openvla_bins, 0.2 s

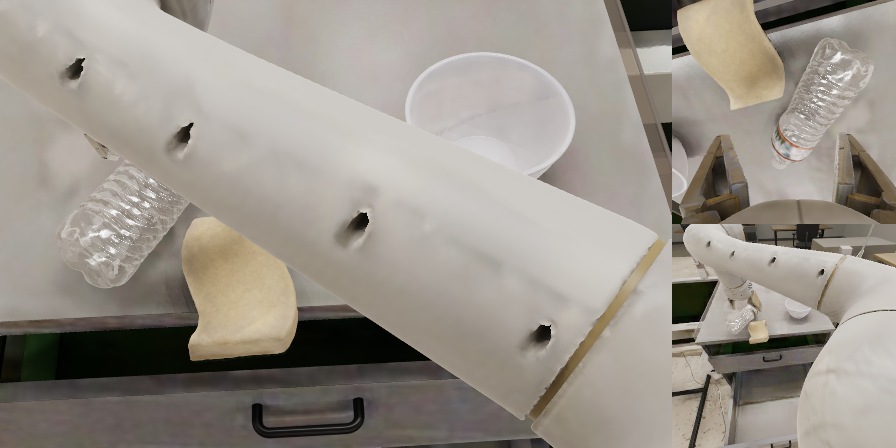R -104 -49 721, 1 27 96, -98 -16 6, 95. Camera 649, 0 -59 -81

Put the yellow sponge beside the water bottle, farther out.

143 153 111 129 105 87 157
